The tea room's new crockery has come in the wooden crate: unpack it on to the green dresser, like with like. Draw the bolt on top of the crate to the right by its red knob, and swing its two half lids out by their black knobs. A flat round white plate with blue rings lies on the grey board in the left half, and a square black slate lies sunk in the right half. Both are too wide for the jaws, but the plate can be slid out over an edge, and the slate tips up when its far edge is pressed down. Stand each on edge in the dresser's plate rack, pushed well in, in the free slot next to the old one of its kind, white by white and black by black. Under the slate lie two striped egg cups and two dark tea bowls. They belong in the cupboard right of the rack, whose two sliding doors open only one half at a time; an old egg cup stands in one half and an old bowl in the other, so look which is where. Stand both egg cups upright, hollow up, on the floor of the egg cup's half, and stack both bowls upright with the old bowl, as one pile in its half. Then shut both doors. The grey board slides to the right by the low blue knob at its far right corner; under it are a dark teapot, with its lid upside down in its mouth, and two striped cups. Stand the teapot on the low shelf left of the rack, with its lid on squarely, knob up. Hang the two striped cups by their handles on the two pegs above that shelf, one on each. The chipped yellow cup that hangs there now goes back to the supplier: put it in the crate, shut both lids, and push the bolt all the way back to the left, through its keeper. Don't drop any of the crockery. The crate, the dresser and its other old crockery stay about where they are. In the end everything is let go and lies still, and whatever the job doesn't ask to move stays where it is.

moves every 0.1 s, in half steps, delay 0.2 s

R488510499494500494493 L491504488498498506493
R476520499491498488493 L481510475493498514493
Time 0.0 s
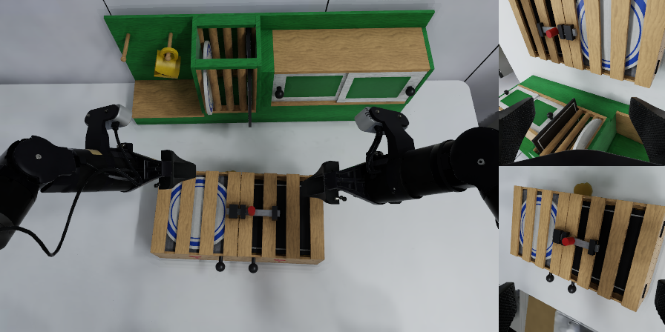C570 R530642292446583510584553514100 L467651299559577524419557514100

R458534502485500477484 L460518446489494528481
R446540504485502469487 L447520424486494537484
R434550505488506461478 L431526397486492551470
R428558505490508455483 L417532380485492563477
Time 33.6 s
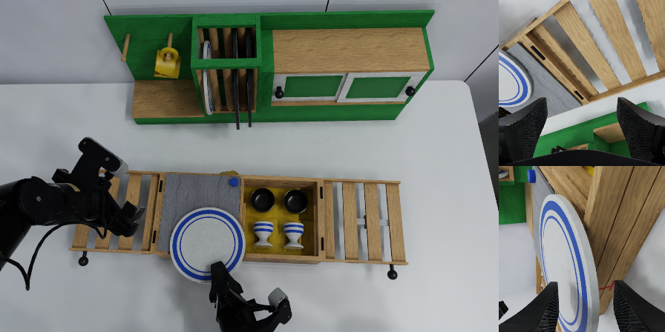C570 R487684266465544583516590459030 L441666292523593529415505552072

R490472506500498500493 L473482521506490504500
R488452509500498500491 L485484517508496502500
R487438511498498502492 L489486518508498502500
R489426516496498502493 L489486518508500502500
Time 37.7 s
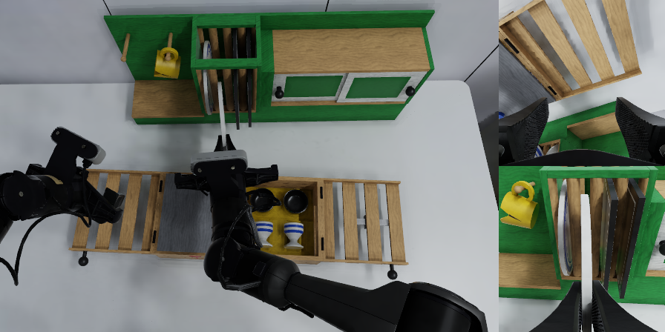C570 R488652319494530595600502506006 L435663295518593532411501545070

R499512560496506498495
R501512564
R497514566
R497512562
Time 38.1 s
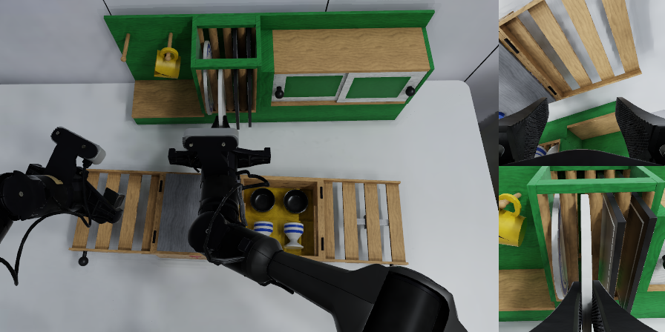C570 R487652328499530595600501500006 L435663295518593532411501545070

R497510558
R498512546
R498516536
R497516520
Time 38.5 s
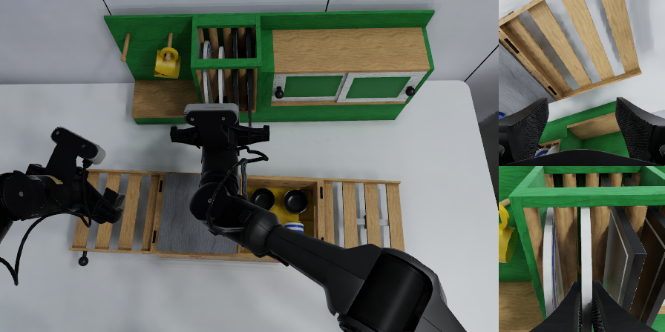C570 R487653338499531595600501500006 L435663295518593532411501545070

R498516510
R498514504498500498514
R498514502498500500509
R498512500496500500506
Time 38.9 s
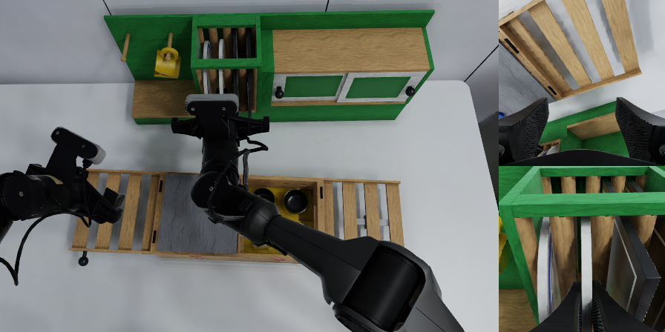C570 R487653341499530595600501500008 L435663295518593532411501545070

R498518498
R498516498
R498516498
R498512498
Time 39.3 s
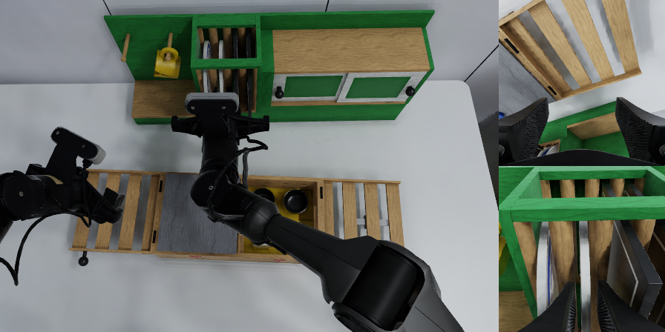C570 R487653341500530595600501500015 L435663295518593532411501545070

R498508498
R498504498
hold
hold
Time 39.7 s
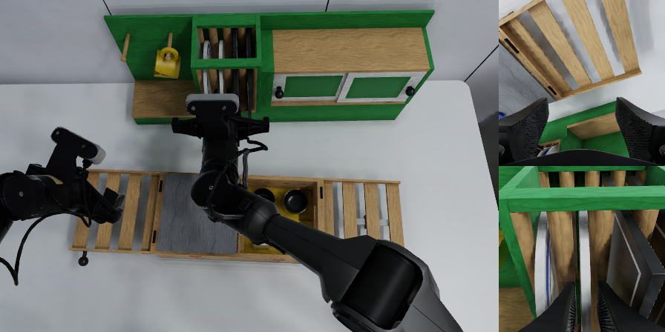C570 R487655341500532595600501500015 L435663295518593532411501545070

hold
R499500488
R499500474
R504498450500496500500
R505490430502494500500
R527488425508488502512
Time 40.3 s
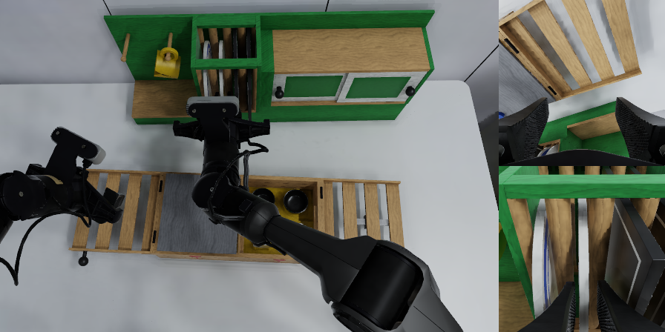C570 R488657338500534594600499501015 L435663295518593532411501545070

R551490430512482501512
R579504478512488503508
R591512520514496503500
R598516551512504505500
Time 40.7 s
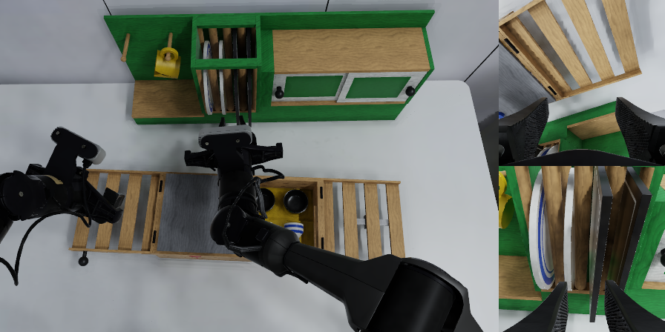C570 R494658327492532595600497509027 L435663295518593532411501545070

R598518557510506506500
R574510543508504506500
R551508530506502506500
R523502515
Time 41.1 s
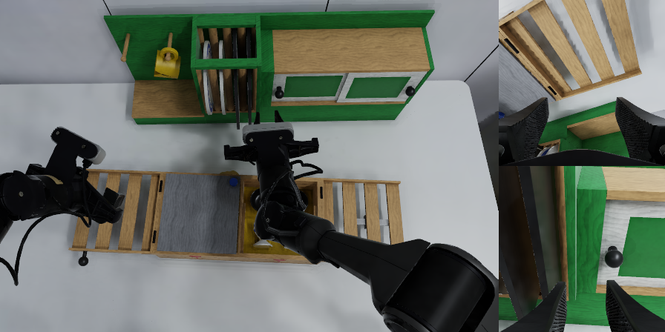C570 R511662336495528596600498505028 L435663295518593532411501545070

R506500502
hold
R498502496
R498502496
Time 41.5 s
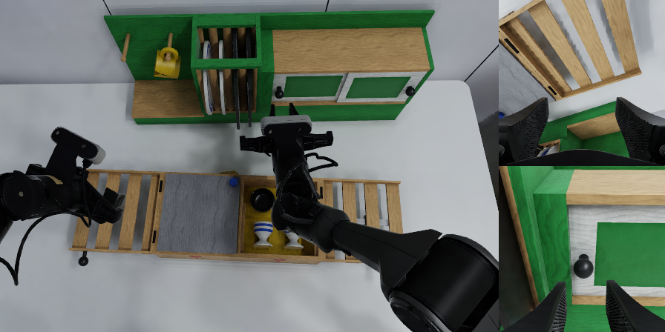C570 R514662338495526596600500505028 L435663295518593532411501545070

R498500498
hold
hold
hold
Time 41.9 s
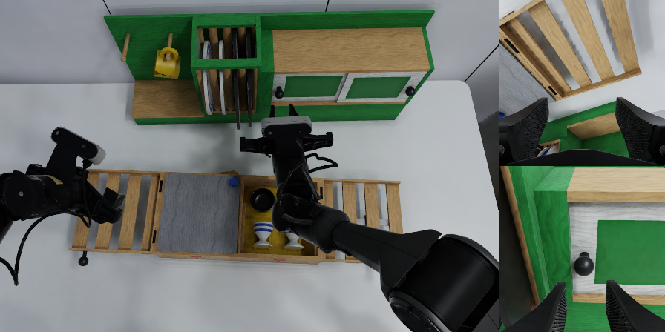C570 R514662338495526596600500505028 L435663295518593532411501545070

hold
R500500510
R499500520
R496500534
R494498546
R494496546
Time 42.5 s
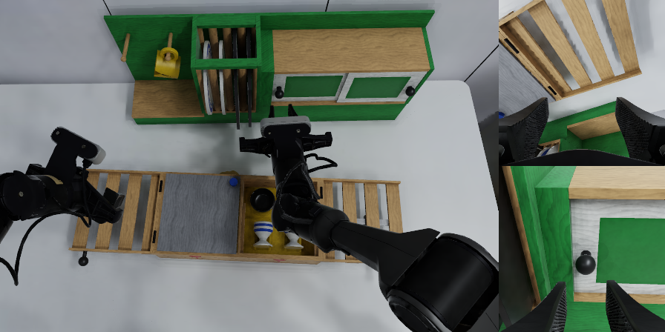C570 R514663339494527596600501506028 L435663295518593532411501545070

R494496540
R495496526
R495496516
R510496508
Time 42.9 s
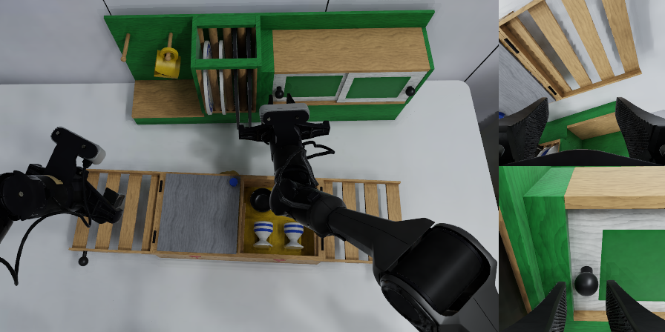C570 R514664345495527596600501505028 L435663295518593532411501545070

R522494507
R552496508
R576496505
R594492506
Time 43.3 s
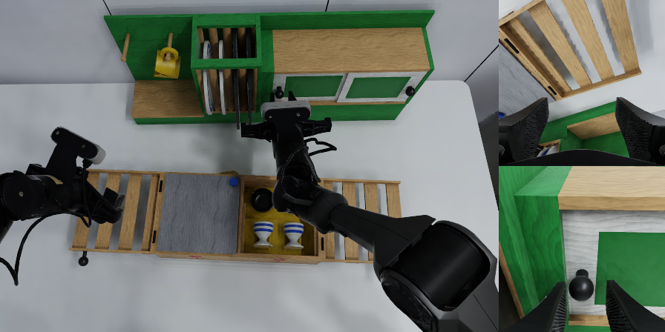C570 R516665346494527596600500506028 L435663295518593532411501545070

R604492507
R604492507502502500500
R600490507
R582490506
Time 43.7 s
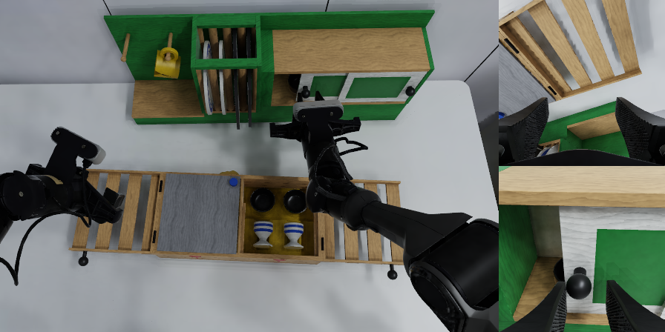C570 R532665346494527596600499506028 L435663295518593532411501545070

R564488505
R548488504
R540488504
R526488503
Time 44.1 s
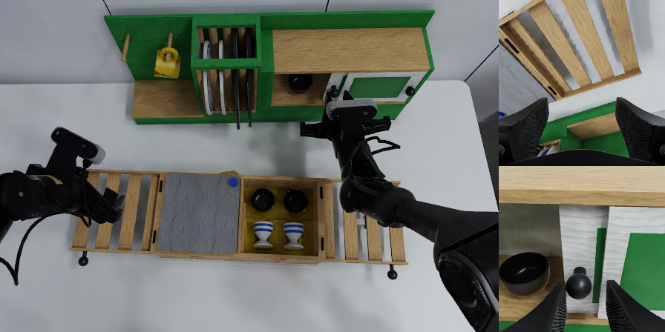C570 R543665347494527596600499506028 L435663295518593532411501545070

R516488503
R514488495
R511488486
R503488468
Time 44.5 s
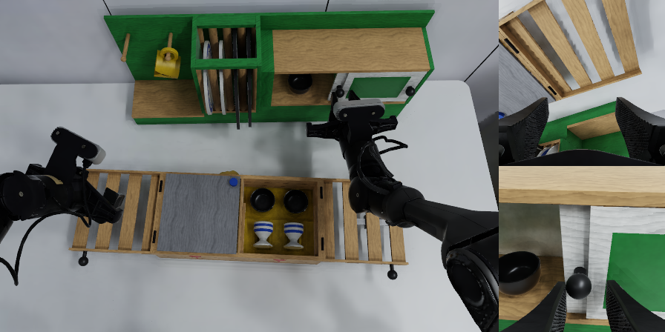C570 R544665346493527596600499508028 L435663295518593532411501545070

R494486454502502502500
R492484458
R490482465
R493482482
